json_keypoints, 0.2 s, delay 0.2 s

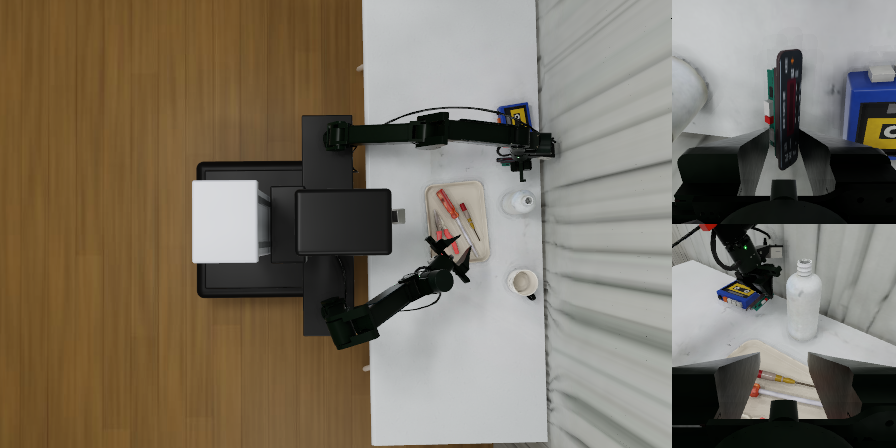R 377 -48 172, 66 63 -40, 67 -74 -4, 43. L 577 205 54, 30 -16 -94, 0 99 -17, 26. Camera -3 -40 2009, 1 2 -100, 100 1 1
{"right": {"points": [297.6, -124.0, 220.5, 356.0, -25.0, 173.7, 398.5, -71.5, 170.9]}, "left": {"points": [540.0, 224.0, 166.8, 576.6, 227.5, 50.3, 576.6, 182.2, 58.0]}}

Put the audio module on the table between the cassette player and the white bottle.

{"right": {"points": [297.4, -124.3, 220.9, 355.4, -24.8, 174.1, 398.8, -72.3, 171.3]}, "left": {"points": [547.0, 220.1, 145.6, 579.0, 219.3, 28.7, 578.1, 185.6, 33.7]}}
